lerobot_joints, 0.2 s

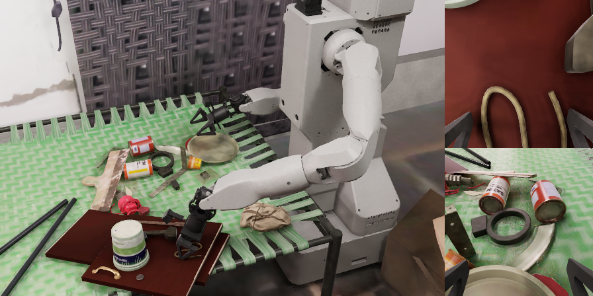R joints 32 -4 -3 127 -4 -27 0, 437 -252 128, 93 -1 -38, -1 -100 2, 89. L joints 69 58 -95 -82 70 46 3, 671 363 84, 35 -7 -94, -52 -84 -13, 88. Camera 980 1557 1314, -28 -77 -56, -94 34 0
{"right_j1.pos": 31.9, "right_j2.pos": -3.6, "right_j3.pos": -3.1, "right_j4.pos": 126.5, "right_j5.pos": -3.5, "right_j6.pos": -26.7, "right_j7.pos": 0.3, "right_grip.pos": 99, "left_j1.pos": 69.0, "left_j2.pos": 58.0, "left_j3.pos": -94.8, "left_j4.pos": -81.9, "left_j5.pos": 70.1, "left_j6.pos": 46.4, "left_j7.pos": 2.7, "left_grip.pos": 98}

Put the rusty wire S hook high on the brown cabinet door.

{"right_j1.pos": 31.9, "right_j2.pos": -3.6, "right_j3.pos": -3.1, "right_j4.pos": 126.5, "right_j5.pos": -3.5, "right_j6.pos": -26.7, "right_j7.pos": 0.3, "right_grip.pos": 99, "left_j1.pos": 71.0, "left_j2.pos": 62.6, "left_j3.pos": -93.8, "left_j4.pos": -88.9, "left_j5.pos": 71.7, "left_j6.pos": 50.3, "left_j7.pos": 1.0, "left_grip.pos": 100}
